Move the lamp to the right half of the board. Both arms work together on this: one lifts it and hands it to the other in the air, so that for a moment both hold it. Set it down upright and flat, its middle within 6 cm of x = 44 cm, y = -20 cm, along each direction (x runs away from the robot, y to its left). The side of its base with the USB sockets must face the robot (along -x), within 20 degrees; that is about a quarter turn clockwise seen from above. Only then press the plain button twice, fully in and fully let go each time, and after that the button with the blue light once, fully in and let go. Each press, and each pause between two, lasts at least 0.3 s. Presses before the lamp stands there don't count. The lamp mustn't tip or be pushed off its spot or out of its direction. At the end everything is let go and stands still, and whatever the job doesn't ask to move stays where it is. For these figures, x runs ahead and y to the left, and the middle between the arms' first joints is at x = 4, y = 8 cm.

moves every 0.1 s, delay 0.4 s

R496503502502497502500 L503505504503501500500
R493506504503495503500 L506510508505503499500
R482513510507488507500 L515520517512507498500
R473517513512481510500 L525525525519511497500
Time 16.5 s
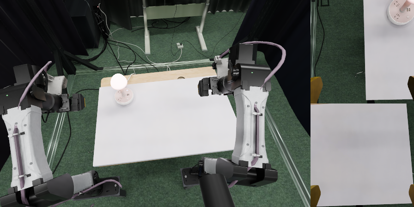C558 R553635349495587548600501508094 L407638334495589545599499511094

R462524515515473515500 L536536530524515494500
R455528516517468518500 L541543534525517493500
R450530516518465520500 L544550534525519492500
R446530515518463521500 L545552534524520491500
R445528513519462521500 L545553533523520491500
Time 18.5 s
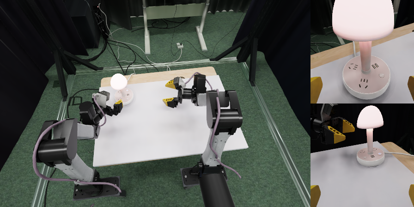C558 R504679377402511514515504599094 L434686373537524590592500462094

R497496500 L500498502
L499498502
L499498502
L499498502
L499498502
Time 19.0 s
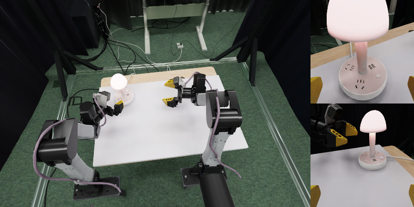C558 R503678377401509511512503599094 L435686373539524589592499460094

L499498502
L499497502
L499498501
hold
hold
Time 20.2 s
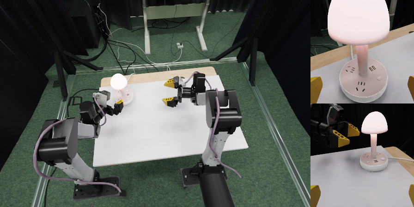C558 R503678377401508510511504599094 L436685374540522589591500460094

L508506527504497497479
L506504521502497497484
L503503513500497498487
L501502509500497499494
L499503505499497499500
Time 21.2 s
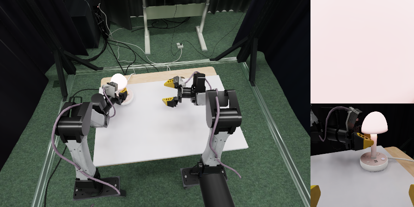C558 R503678377401508510511504599094 L443687393542509590591501458053

L499503500
L499502500
hold
hold
hold
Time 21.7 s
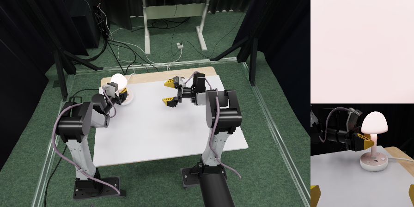C558 R503678377401508510511504599094 L443688393540509591591501459053

hold
L500501499499500500460
L500501499499500500460
L500501499499500500469
L500501499500500500479
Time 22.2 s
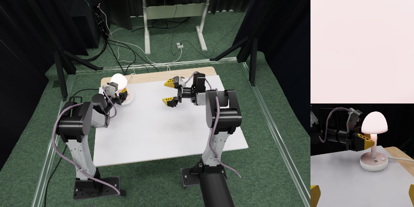C558 R503678377401508510511504599094 L443688393539509591592501460053

L500501499500500501479
L500501499500500501479
L500497499500502501490
L500494499500503501490
L504485498500509501490
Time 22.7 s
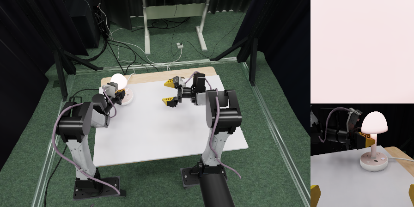C558 R503678377401508510511504599094 L443688393540509591592500460022

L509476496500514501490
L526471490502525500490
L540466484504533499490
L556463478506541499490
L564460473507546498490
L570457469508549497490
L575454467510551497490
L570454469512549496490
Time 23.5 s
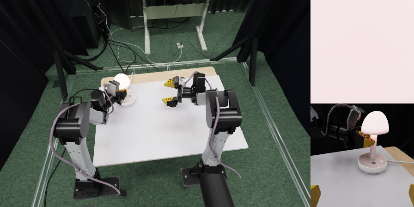C558 R503678377401508510511504599094 L448687391556516582583496444022

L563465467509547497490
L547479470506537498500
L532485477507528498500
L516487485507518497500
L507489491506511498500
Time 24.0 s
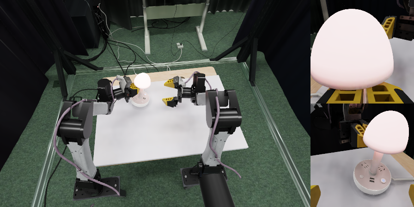C558 R503678377401508510511504599094 L473678384590512541542494409000

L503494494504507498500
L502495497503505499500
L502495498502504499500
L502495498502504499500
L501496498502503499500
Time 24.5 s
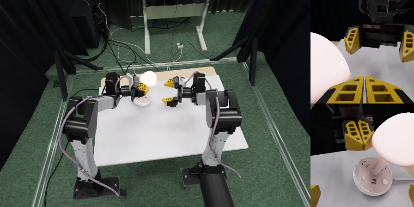C558 R503678377401508510511504599094 L483674378598510516517497401000

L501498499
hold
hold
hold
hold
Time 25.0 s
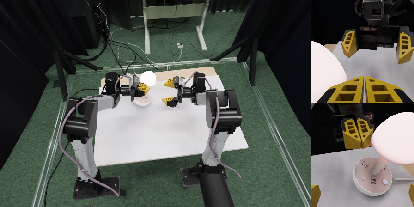C558 R503678377401508510511504599094 L484673378599509513513499401000

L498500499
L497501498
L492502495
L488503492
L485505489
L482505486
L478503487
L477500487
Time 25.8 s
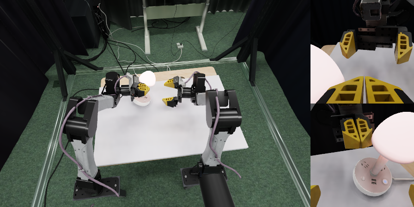C558 R503678377401508510511504599094 L484673377599508512512500401000

L479497486
L480496485
L479496486
L478497487
L479497488
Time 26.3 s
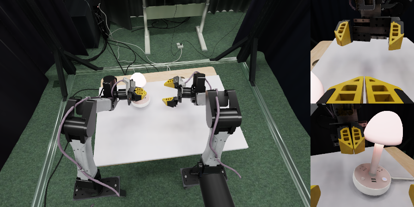C558 R503678377401508510511504599094 L479678373599509511511498401000

L480497487
L480497485502498500514
L479496485502497500507
L476496486502490502515
L474497487502485503511
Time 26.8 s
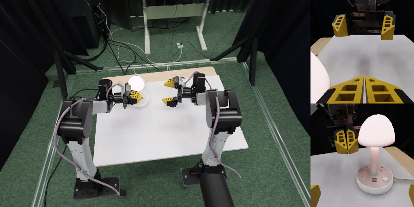C558 R503678377401508510511504599094 L473681370599509511511497401000

L473499492499476505529
L472503499496470506523
L474506505492464506534
L474508509491460506524
L474508512490458505532
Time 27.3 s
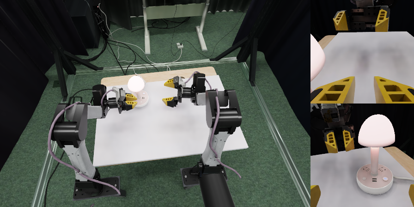C558 R503678377401508510511504599094 L466682365598510520519502402025

L474508513491457505522
L479506511493465504518
L481504509495471503508
L483501506497480502500
L487499502498486501500
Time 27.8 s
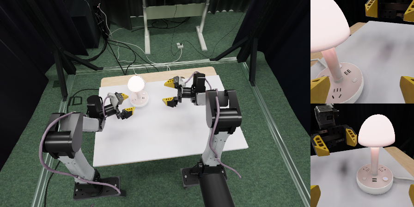C558 R503678377401508510511504599094 L459685365581519555556501417081

L490497499499491500500
L493497496499494500500
L494497495499496499500
L495497494499496499500
L496497496499497499500
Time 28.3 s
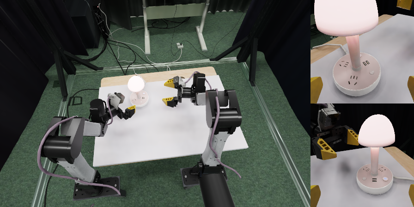C558 R503678377401508510511504599094 L456687369564526572575500434094

L497498498
hold
hold
L499502499
hold
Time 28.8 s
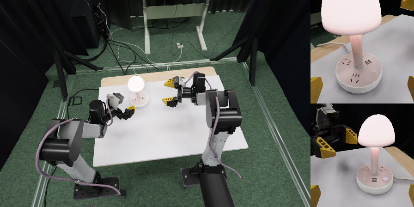C558 R503678377401508510511504599094 L454686368561526575577499437094

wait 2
L504501506502501500500
L507502513503502499500
L515504529505503497494
L523508543505504495494
L528506546506504494485
L527505543506503493488
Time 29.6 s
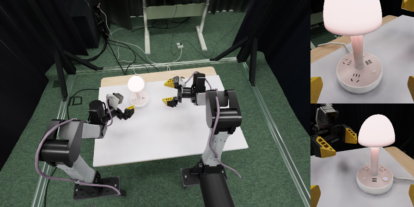C558 R503678377401508510511504599094 L454686368561525575578499437094

L523504535505502494478
L520505528503501495483
L514504519502500497485
L510503514501500498492
L505504510
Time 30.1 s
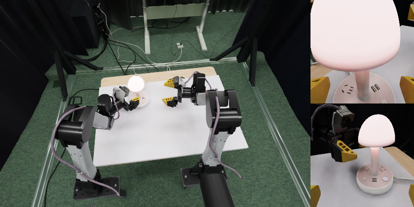C558 R503678377401508510511504599094 L463687382566514574575501433072

L503504509
L503505507
L503505507
L503505507
L503505507
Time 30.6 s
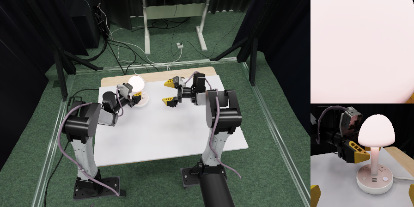C558 R503678377401508510511504599094 L467687387567510574574500433053

L503504504
L502502502
hold
hold
hold
hold
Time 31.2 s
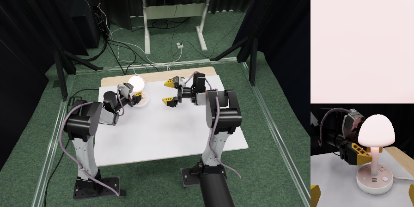C558 R503678377401508510511504599094 L467689389567510574574500433053

L500500500500500500460
L500500500500500500460
L500500500500500500470
L500500500501500501479
L500500500501500501479
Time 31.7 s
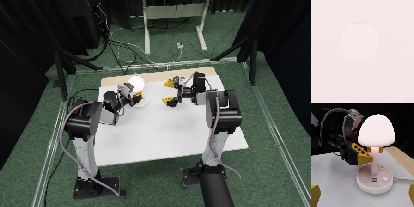C558 R503678377401508510511504599094 L467689389567510574574500433042

L500500500501500501479
L500496500
L500493500501501501490
L502485499501506501490
L504476497501510501490
L512469490502518500490
L520463482503527499490
L529459475504536498490
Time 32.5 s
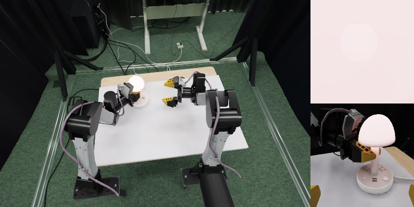C558 R503678377401508510511504599094 L467689389567510574574499433022

L535455469506542497490
L537452466508543496490
L536451465510543495490
L527458470509535496490
L522465473509529496490
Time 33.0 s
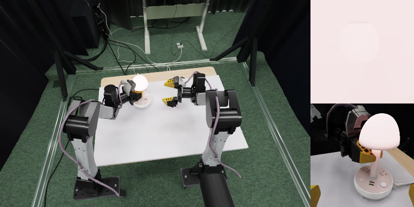C558 R503678377401508510511504599094 L473687387581516556557494418022

L513474479508520496490
L506479485507514496490
L503484489504509497490
L502485491504508498490
L502484492504507498490
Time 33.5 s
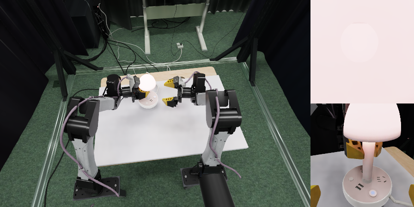C558 R503678377401508510511504599094 L483678381597512522523495403022

L502483492504507498490
L501485493503506498490
L501487494502504498490
L500490496501503499490
L500491498
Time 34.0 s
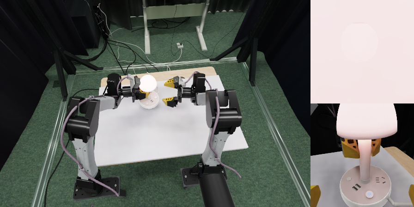C558 R503678377401508510511504599094 L484677379598511517517497401022

L499492500
L499492501
L499493501
L499493501
L499494501
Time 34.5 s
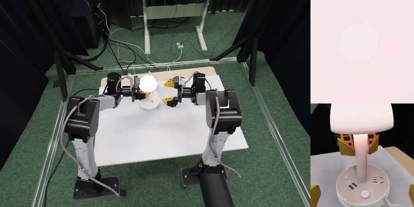C558 R503678377401508510511504599094 L485676377599509511512497401022

L499497501
hold
hold
hold
hold
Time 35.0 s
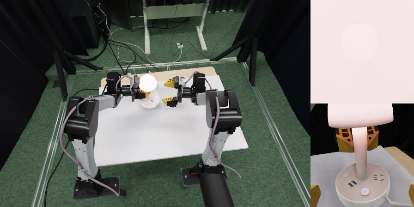C558 R503678377401508510511504599094 L485674377599509511512499401022

hold
R494501500501499501500
R488502501501497501500
R474508500498495503491
R464510501498493504491
R461511500493494504482
R464510502489496502486
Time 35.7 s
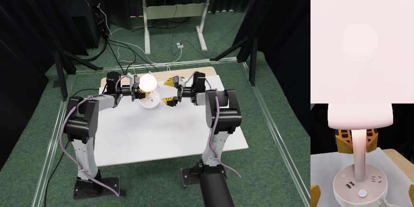C558 R502677377401508510510499599094 L485674377599509511512499401022

R472505505489500501478
R478501507492502500484
R487501507494503500487
R493501507496503500494
R497502506497503500500
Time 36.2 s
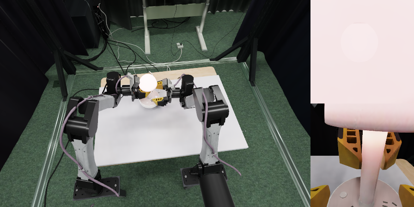C558 R487679376400503499499493600069 L485674377599509512512499401022

R499501506498503500500
R499501505
R499501504
R499501504
R499501503
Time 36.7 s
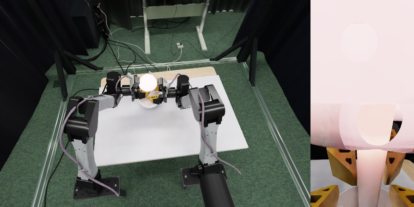C558 R483680377400502499499497600052 L485674378599509512512499401022

R499501502
R500500501
hold
hold
hold
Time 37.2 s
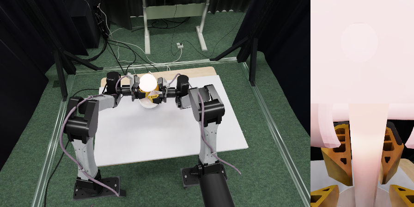C558 R482680377400503501501498600052 L485674378599509512512499401022

R500500500500499500460
R500500500500499500460
R500500500500499500468
R500501499500500500478
R500501499500500500478
R500501499499500500478
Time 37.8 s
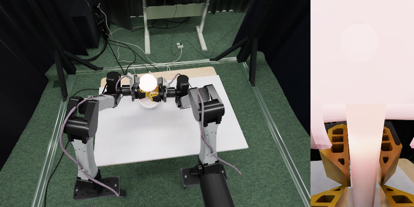C558 R482680378400503502502498600027 L485674377599509512512499401022

R500500500 L500502500
R500499500500499500490 L500503500
R500497500 L500506500498499500490
R500495500502499500490 L500509500497499500490
R500494500 L499511500497499500516
R500494499 L499513500496498501516
R501494499 L493513499495499501540
R502492499504500501490 L487514497495499501534
R513493500504503501490 L478510490495497502533
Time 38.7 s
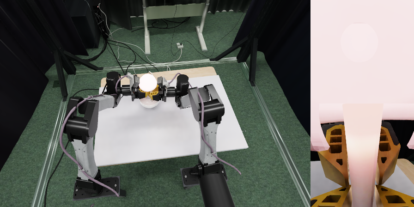C558 R482680378400503502502499600022 L484673378599509512512500401023

R524495501504506501490 L468507483496494504518
R545499502501511500490 L463500469496487507512
R564498505501517500490 L464495460498483510506
R575493506502520501490 L466493456498479513506
R578486505505520501490 L466496459498476515500
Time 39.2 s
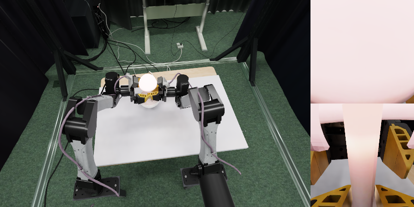C558 R483680378400502502502498600022 L481674376599511513514496401081

R577484504505520501490 L471504472498479513500
R576486502504519500490 L476512483497483511500
R574488500503518500490 L484522495494488508500
R572488499504518500490 L489526500493492505500
R560493497504514499490 L492525502494494504500
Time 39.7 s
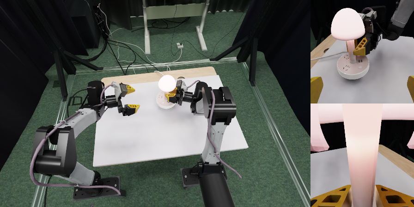C558 R510686381404503528528503596022 L469663357592522533534497406093

R548500497503511499490 L493524501494496503500
R526510495502505499490 L494523500494496502500
R511519494 L494522499494497502500
R500522494 L496519500494497501500
R497518494503499499490 L497512501496498501500
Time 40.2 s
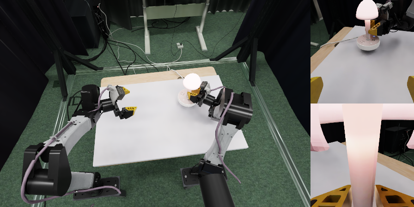C558 R540687384416503554554503584022 L466662354587527542543501410093

R497510495504499499490 L499510501497499500500
R497507496 L499507501
R500507496498501500525 L500505500
R501507495498501499525
R507504489497503497540
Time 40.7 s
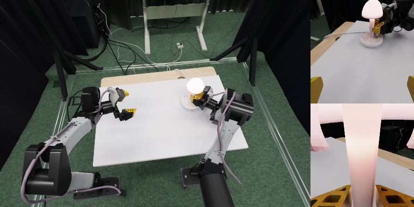C558 R544694384418502557557501582022 L464666354585530544546499411093

R514499483498505495533
R514491475500509489534
R513484471503512482519
R498487468504515475510
R487493469503517471500
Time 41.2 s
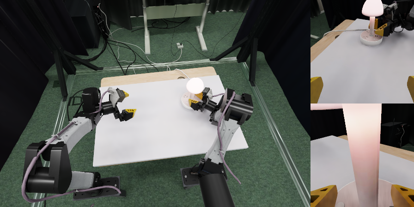C558 R544699382418505557557510581064 L464667354585530543546498411093

R487501477501516475500
R489506484499513481500
R499507492498510488500
R502505495499507493500
R503501497500504495500
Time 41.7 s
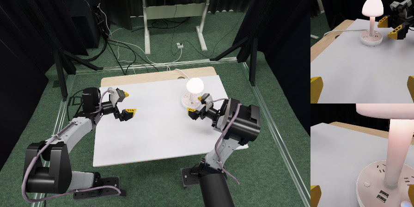C558 R543695369430524568570504571093 L464667354585530544546497412093

R501500495501502497500
R499498495502500497500
R498498494
R499497496
R499499498
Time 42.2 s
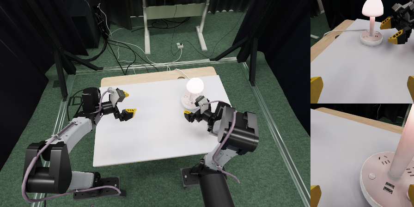C558 R542697367441534573577497564093 L464667354585530544547497412093

hold
hold
hold
hold
hold
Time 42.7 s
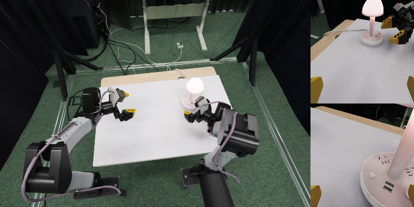C558 R541697366442534574577494563093 L464667354585530544547497412093

R494502500497502498500
R488504501494503495500
R477508505489507488500
R472510510485512482500
R478510521488514482500
R491505533493516484500
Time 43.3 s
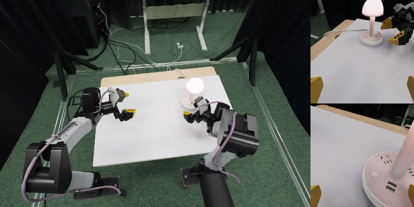C558 R540697365442536573576495564093 L464667354585530544547497412093

R503504534497515490500
R507508527497512495500
R508506518498509498500
R505500514500506500500
R503496512501504501500
